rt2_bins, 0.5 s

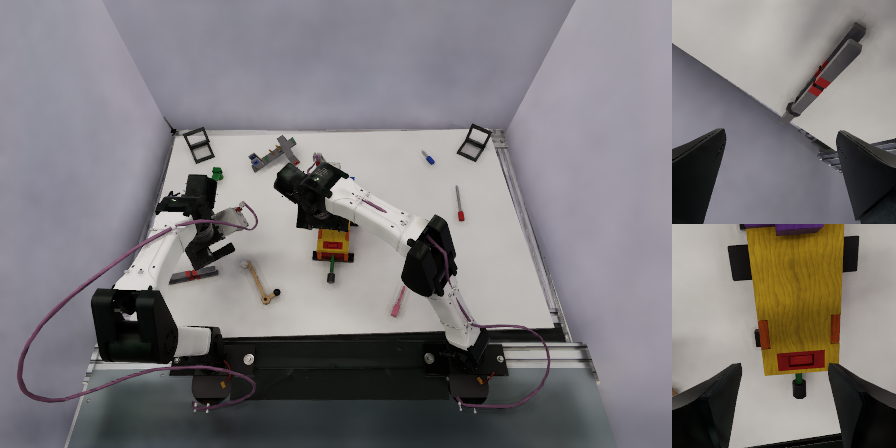R 301 29 144, 45 -10 -89, -12 -99 5, 72. L 248 371 127, 25 27 -93, -78 -52 -35, 93. Camera -184 -1 961, 51 1 -86, 0 -100 -1

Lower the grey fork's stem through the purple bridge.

0 82 115 120 119 118 119 57 120 155 121 113 151 105 0
